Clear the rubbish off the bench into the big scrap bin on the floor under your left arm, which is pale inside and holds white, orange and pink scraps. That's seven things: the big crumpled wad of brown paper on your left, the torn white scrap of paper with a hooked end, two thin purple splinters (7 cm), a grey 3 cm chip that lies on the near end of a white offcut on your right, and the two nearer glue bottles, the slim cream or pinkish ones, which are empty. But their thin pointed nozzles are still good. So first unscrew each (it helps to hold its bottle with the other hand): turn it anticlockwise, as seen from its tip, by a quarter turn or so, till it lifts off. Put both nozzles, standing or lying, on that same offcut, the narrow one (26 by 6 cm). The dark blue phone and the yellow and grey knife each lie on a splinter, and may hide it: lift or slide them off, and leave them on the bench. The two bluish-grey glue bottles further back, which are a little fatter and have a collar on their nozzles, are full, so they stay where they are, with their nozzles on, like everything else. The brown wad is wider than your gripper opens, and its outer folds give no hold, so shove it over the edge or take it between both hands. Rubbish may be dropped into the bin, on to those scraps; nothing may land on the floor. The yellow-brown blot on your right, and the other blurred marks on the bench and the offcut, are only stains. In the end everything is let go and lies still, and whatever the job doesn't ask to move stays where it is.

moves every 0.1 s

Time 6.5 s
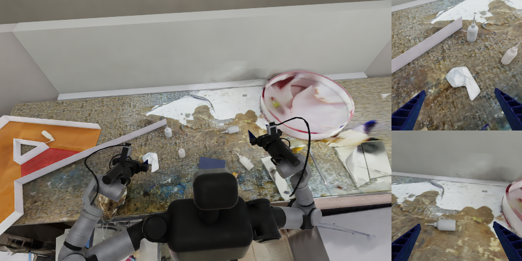C554 R581731418469523592595499532104e624758315 L424738381515560579598504479103e394708267

R493506497496506504500 L491505499494496499477
R486512494492512507500 L482510498489493498477
R474518489488516509500 L471515497483488497487
R468522487485521512500 L463519495477484497500
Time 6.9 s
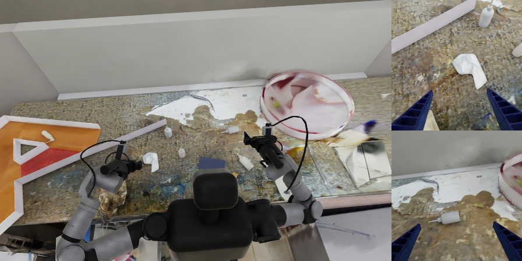C554 R576737415486534593598516509104e624752323 L415744379507575566600498492081e392704274

R464524485484523513500 L460520495475484497500e490491542
R464525485483525514500e480443571 L459519496476484496500e491495545
R465524485483526514500e473429565 L459519497476483496500
R466525484482527513500e467416553 L459520496476482496500
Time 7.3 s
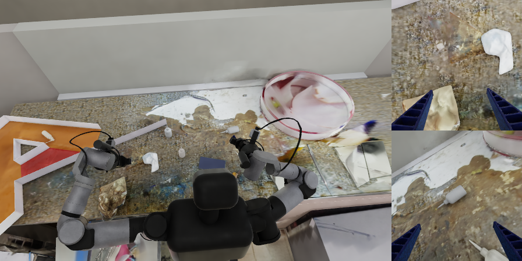C554 R561748410505555583589535472104e617731346 L398753377499594535598495517081e390701293

R469526484481529513500e459420543 L460522495476482496500
R470526485480531514500e453437536 L460521494476482496500
R470524486481531514500e453460530 L467517495480486496500
R470521488483526513500 L475513497485489497500
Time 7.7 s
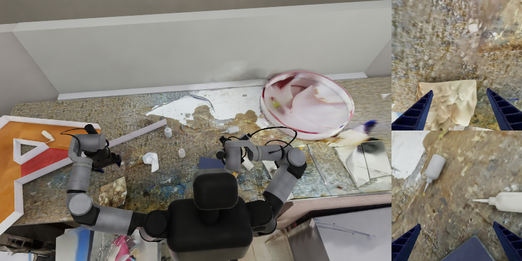C554 R548759403520579558559538429104e601711360 L384760374499600504592499539081e392701311

R470523488483525514500 L487507498493494499500
R469524487483526514500 L496502499
R469524487483525514500e478500510
R468525487483525515500e484501506
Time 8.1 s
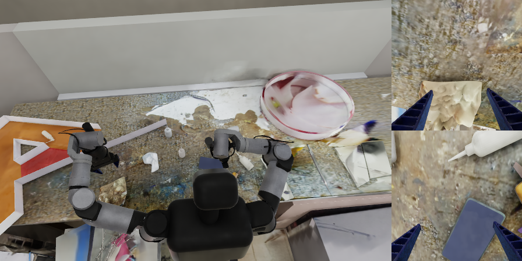C554 R534770397517594528520525405104e589713367 L382762374500600500591500542081e392701315

R470524488483525515500
R469524487483524515500
R475520489486520512500
R480515492489515509500e499501501
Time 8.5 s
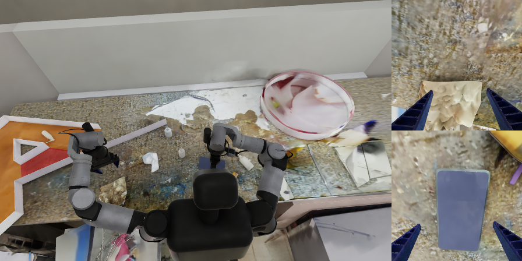C554 R523779391503600503485503401104e586718369 L382762374500600500591500542081e392701315

R489508496494508505500e501494499
R500502501
hold
hold
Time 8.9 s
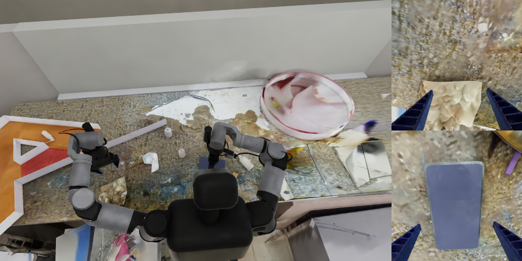C554 R521780391500600500481500402104e586717368 L382762374500600500591500542081e392701315

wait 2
R499502500
R499505501
R500506501
R500507500e501495499
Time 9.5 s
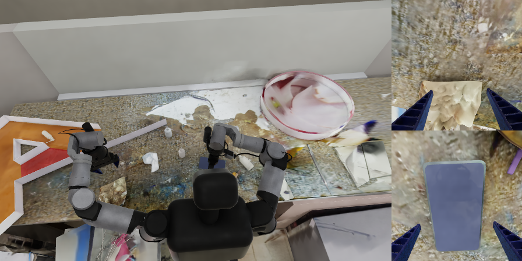C554 R521782391500600500481500402104e586717368 L382762374500600500591500542081e392701315

R500507500500501500500e501493499
R501505501
R500505500
R500506500
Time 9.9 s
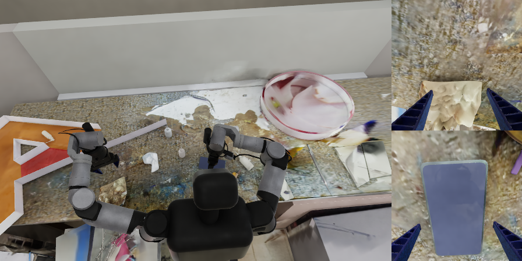C554 R521784391500600500480500402104e586716368 L382762374500600500591500542081e392701315

R500507500
R500507500
R500507500
R500506500
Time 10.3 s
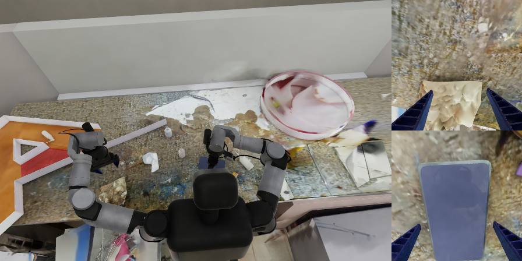C554 R521786392500600500480500402104e586717368 L382762374500600500591500542081e392701315

R500505499
R500505499e500497500
R500505500e500497500
R501503501
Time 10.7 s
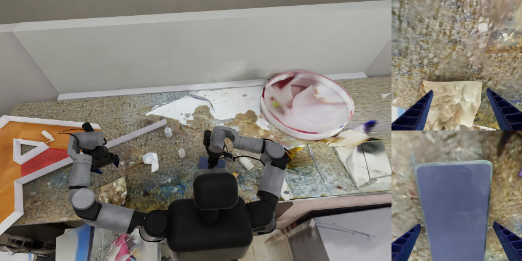C554 R521788391500600500480500402104e586716368 L382762374500600500591500542081e392701315

R500503500
R500500500
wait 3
R500499500
R500497500
R500498500500500500460
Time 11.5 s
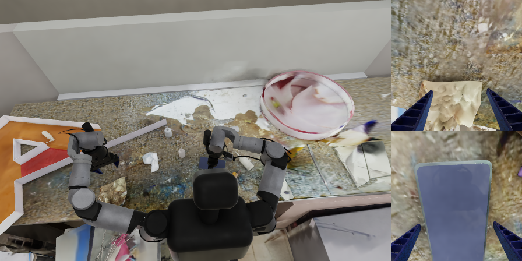C554 R521788391500600500480500402097e586716368 L382762374500600500591500542081e392701315

R500499501500500500460
R500499501500500500460
R500499500500500500460
R499499500500500500460
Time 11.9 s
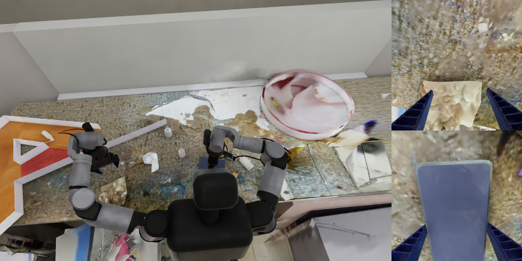C554 R521787391500600500480500402082e586716368 L382762374500600500591500542081e392701315

R499499500500500500460
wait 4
R500489503 L500514500
R501477505 L500528500
R501482523 L500544498
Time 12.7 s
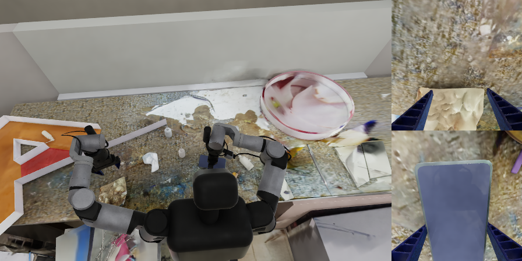C554 R521782394500600499480500402082e584714368 L382770375500600501591500542081e391702313

R502492538 L500553498
R503498546 L501541480498501500500
R503500548 L503525465498503500500
R504509536 L504511457500504499500
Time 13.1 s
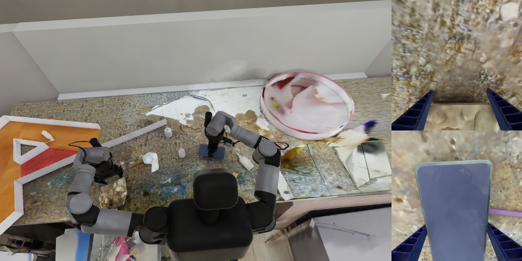C554 R522781411500600500481500402082e577715370 L382784366500600500592500540081e390703305

R503516523 L505504452499504499500
R501518511 L505500450499504500500
R501516503 L506501452500504500500
R501509500 L505501452500504500500
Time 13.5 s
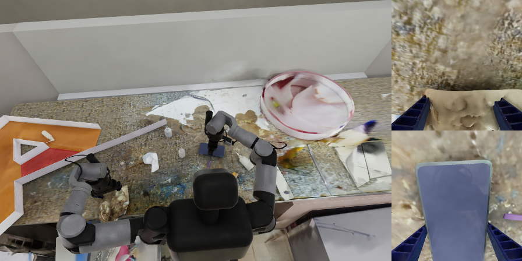C554 R522787415500600500480500402082e574717371 L383784345500600500593500536081e391700285

R501504500 L505501451499505500500
L505501458499504500500
L504501464500503500500
L503501481
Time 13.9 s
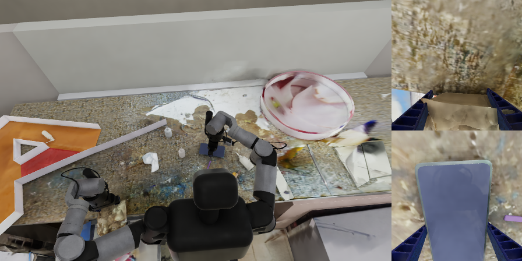C554 R522787415500600500480500402082e574717371 L385784329499600500595501531081e395699270

Re502496499 L502501495
Re502496499
hold
hold
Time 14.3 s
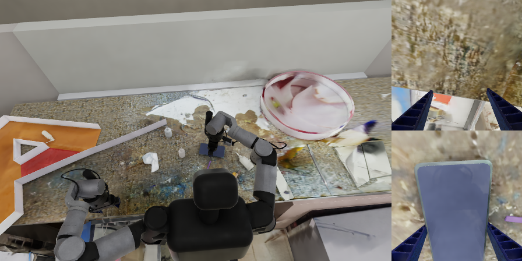C554 R522788415500600500480500402082e574717371 L385784329499600500595501531081e396699269

hold
hold
hold
hold
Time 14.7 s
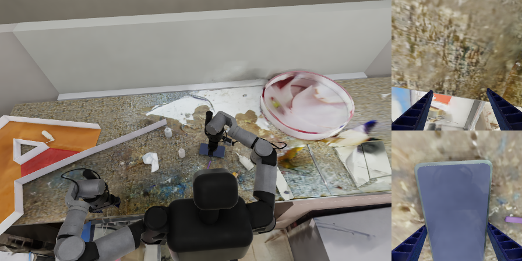C554 R522788415500600500480500402082e574717371 L385784329499600500595501531081e396699270

hold
hold
R500500500500500500515 L509497511500501499482
R500500500500500500515 L518494522500502499482
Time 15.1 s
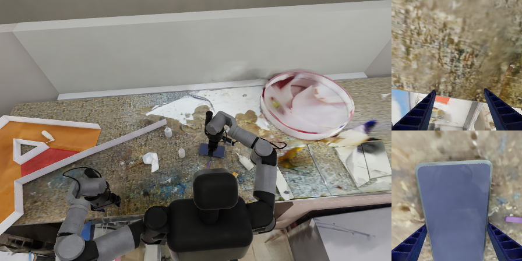C554 R522788415500600500480500402089e574716371 L388784332500600500595500530068e395699273

R499485498500498500513 L529489536500503500490
R499471497500496500500 L537487544500503501500
R498477492501485501460 L540487548501505500500
R497490485500475500460 L540488548501505500500
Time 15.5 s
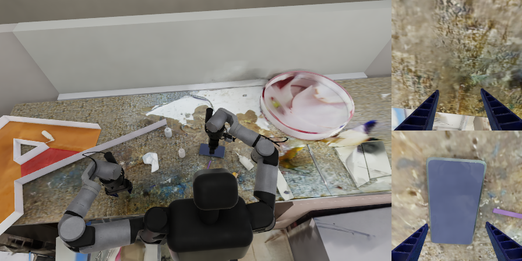C554 R522779413499600500496500400073e575713370 L403779349500600500597500526063e391700290

R496499477500467499460 L539491549500504500500
R494503474500461500470 L540493550500504500500
R495505471499458500483 L540497549501504500500
R495505470499456499494 L540499549501504500500
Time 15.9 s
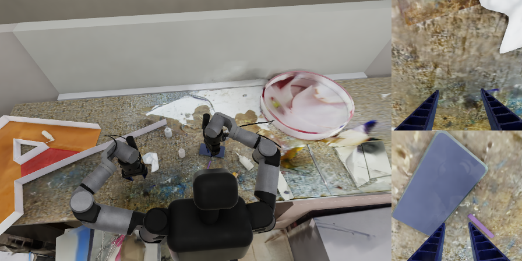C554 R519780403499600501553501415035e577713370 L420778370500600500598500520063e392703315

R494505471500455499500 L539502549500503500500
R494506470500456500500 L539503550501503500500
R496505475500464500500 L531503539501503500500
R497503480500472499500e499495499 L523502529e523498530
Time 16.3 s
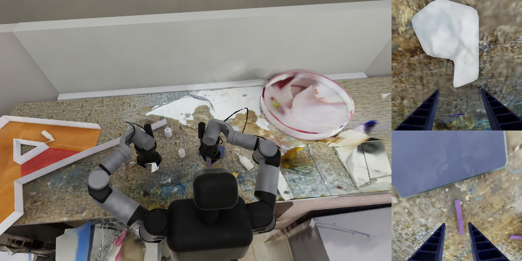C554 R517781392499600501591501460034e577714370 L435780387500600500599500515063e401705335

R499502489500486499500e499494499 L511501516e513496515
R500501498 L502499506
hold
hold
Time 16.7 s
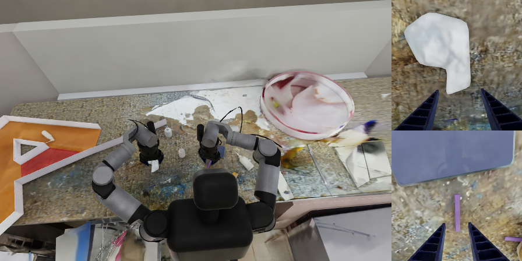C554 R516782390500600501594501466034e577713370 L437780390500600500599500515063e404705338

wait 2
L499502499
L499504499
L500505500
L500504500
L500505499
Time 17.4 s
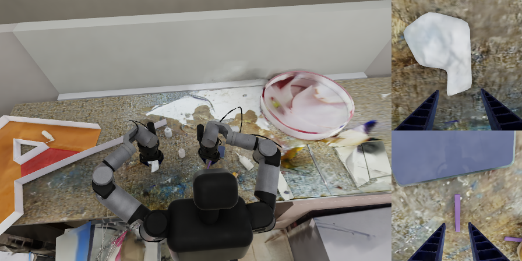C554 R516782390500600501594500466034e577713370 L437781390500600500599500515063e404705338

L500506499
L500506499
L500505500
L500505500
